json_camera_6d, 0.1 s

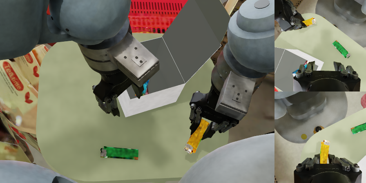R 124 88 703, -16 56 81, -92 -39 8, 22. L -18 25 659, 12 45 89, -72 65 -23, 51. Camera 1207, 14 -46 -88
{"right": {"position": [0.124, 0.088, 0.703], "rotation": [-0.359, 0.734, -0.576, -0.919, -0.385, 0.082], "gripper": 0.022}, "left": {"position": [-0.018, 0.025, 0.659], "rotation": [0.679, 0.612, -0.405, -0.724, 0.651, -0.228], "gripper": 0.051}}

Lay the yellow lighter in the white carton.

{"right": {"position": [0.094, 0.028, 0.676], "rotation": [-0.360, 0.753, -0.551, -0.917, -0.394, 0.061], "gripper": 0.011}, "left": {"position": [-0.031, 0.057, 0.662], "rotation": [0.824, 0.369, -0.430, -0.521, 0.793, -0.316], "gripper": 0.052}}
